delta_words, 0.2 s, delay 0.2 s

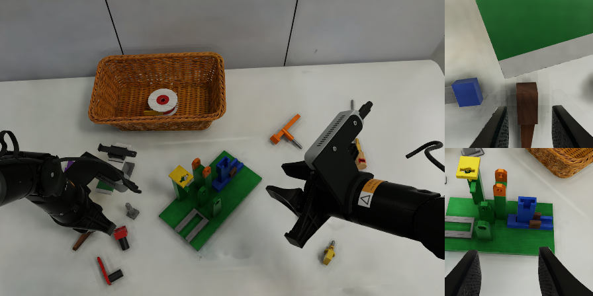R 90 471 230, -64 59 49, 58 -5 81, 37. L -257 646 231, 1 100 5, 89 1 -45, 27. Camera 684, 0 85 52, 100 0 0

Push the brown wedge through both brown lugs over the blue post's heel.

R right 0 tipaway 0 close 1 L down 15 away 2 tipaway 1 open 1
